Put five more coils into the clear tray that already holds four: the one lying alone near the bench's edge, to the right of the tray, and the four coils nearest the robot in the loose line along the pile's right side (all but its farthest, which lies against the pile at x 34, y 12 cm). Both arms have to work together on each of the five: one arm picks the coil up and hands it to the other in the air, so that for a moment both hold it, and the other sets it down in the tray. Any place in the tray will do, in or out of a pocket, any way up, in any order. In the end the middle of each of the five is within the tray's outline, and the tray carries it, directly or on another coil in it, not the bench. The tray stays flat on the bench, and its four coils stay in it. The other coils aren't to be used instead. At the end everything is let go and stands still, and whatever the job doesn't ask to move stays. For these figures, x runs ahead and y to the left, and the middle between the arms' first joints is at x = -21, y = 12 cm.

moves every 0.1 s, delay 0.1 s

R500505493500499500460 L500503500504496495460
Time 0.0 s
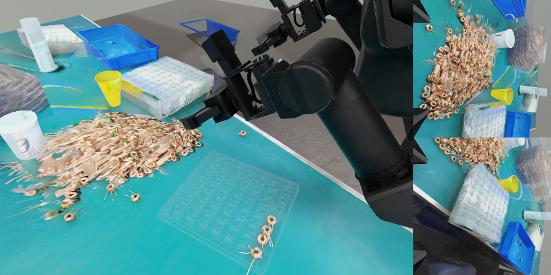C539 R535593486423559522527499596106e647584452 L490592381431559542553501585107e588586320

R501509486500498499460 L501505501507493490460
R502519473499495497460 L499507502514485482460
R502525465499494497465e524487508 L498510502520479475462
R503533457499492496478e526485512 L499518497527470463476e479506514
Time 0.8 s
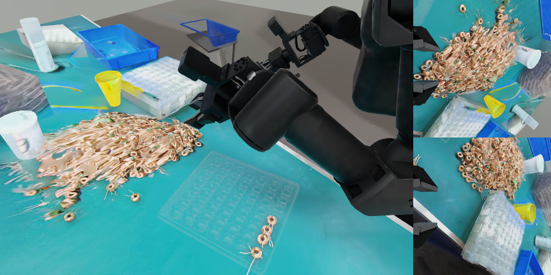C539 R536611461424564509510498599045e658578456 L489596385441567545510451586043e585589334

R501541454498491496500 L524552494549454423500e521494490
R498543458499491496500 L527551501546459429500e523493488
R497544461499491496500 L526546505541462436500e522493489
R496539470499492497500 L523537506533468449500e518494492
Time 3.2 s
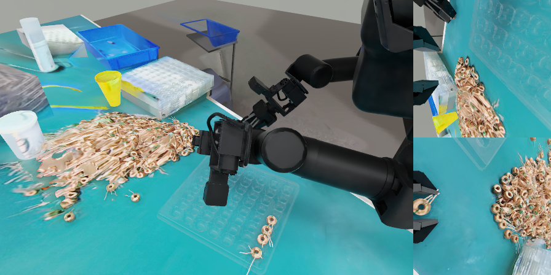C539 R527648437430571492489500599035e644584459 L498618386478558578403477489043e595586329

R499500500500500500484
R499500500500500500490
R499500500500500500490
R500500500500500500490
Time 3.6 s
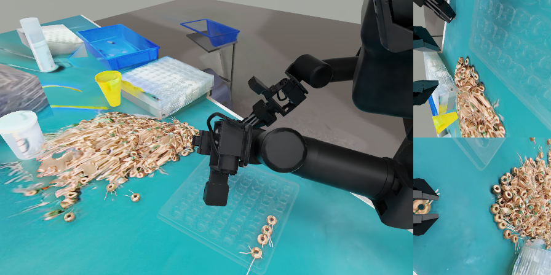C539 R527648437430571492489500599020e644584459 L498618386478558578403477489043e595586329

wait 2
R500492500497500500490 L500499503
R499483499495499500490 L500499506
R490469497486499501490 L499498512e494499487
R483461494478498501490 L499496517e491499483
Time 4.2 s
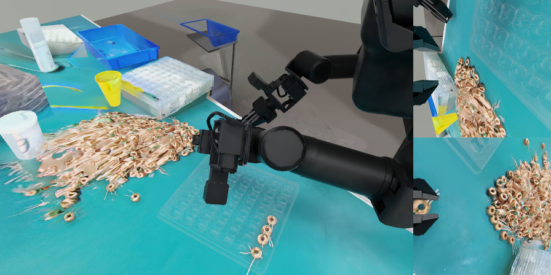C539 R527644435431570485487508599020e643584459 L498618388478558578403478489043e595586329

R470455494469498503490 L501497519
R463455491462497503490 L501496522
R459460491461497502490e457509506 L498495522e487501494
R456463489460497502490e452507508 L498494523e485501489
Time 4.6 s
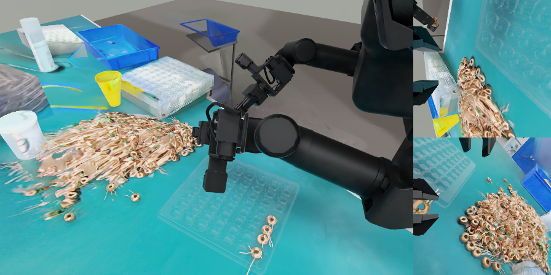C539 R516626428432552449481555581020e634587458 L498617396478559578403478489043e591587326

R457469483460497501490 L500495522
R457472477460497501490 L500495523
R466480473466497501490e457499498 L498495520e485501495
R474487474472497501490e466497502 L498496517e482500489
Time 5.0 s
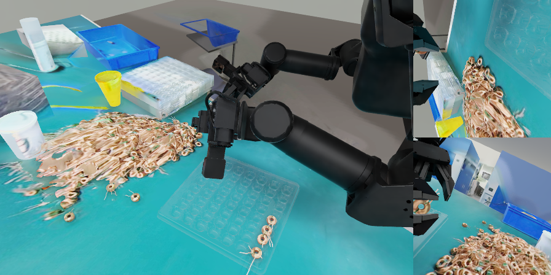C539 R500613418435513425477591536020e615589457 L497615404478559578403478489043e586587325

R487498480482497500490 L500497510
R494501486489499500490 L501497507
R498500494495500500490 L499498503e493498493
R499500498e499499506 L499498501e494498492
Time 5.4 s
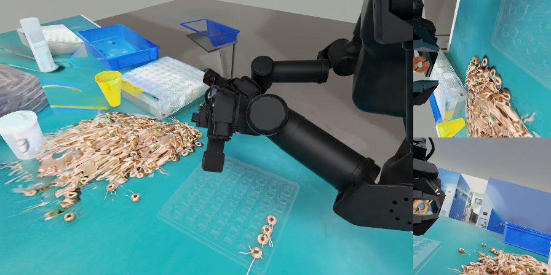C539 R495611411437494422476596512020e607588457 L497615408478559578403478489043e582587323

Re500499508
hold
hold
hold
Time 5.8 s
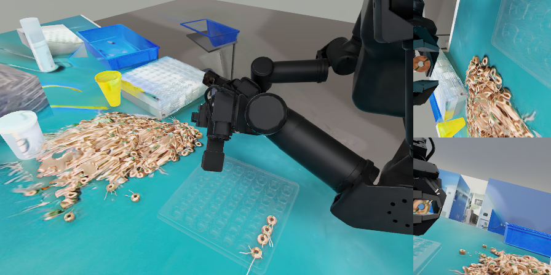C539 R495611410438493422476596511020e607588458 L497615408478559578403478489043e580587321

hold
hold
hold
L502500500500500500467
L503499500500500500467
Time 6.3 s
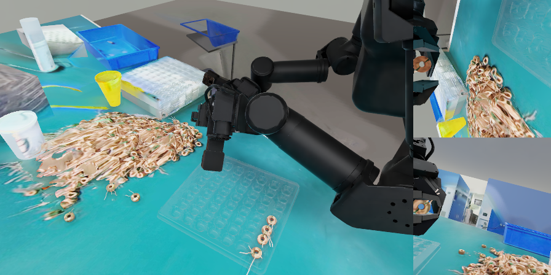C539 R495611411437493422476596511020e607588458 L497614408478558578403477489037e580587321

L502500500500500500478
L501500500500500500490e496498494
L501500500500500500490e496498494
L501500500499500500490
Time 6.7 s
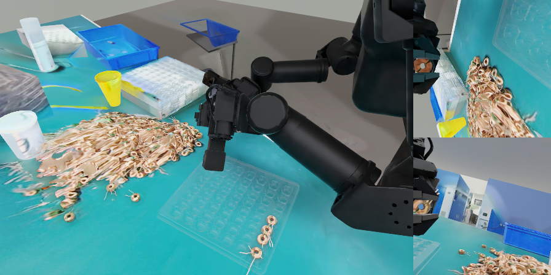C539 R495611411437493422476596511020e607588458 L497614408478558578403478489020e580587320

hold
hold
hold
hold
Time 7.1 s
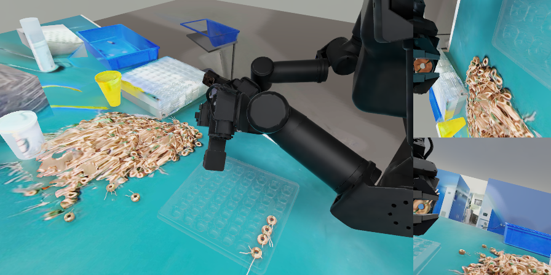C539 R495611411437493422476596511020e607588458 L497614408477559578403477489020e580586319

R500500500500500500514
R500500500500500500510
R500500500500500500507
hold
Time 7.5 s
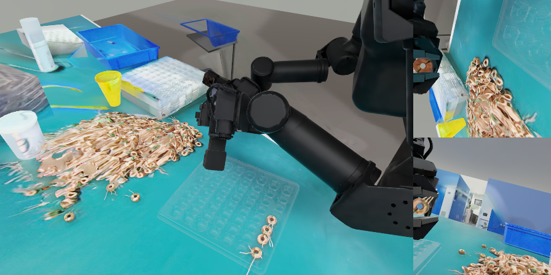C539 R495611411437493422476596511028e607588458 L498614409478559578403478489020e580586319

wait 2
R500499506505502500500 L498501490495503504490
R500499513510504500500 L498503481490507507490
R503504523519509501500 L498508467480514514490
R505509529527512502500e534499518 L498512456472519519490
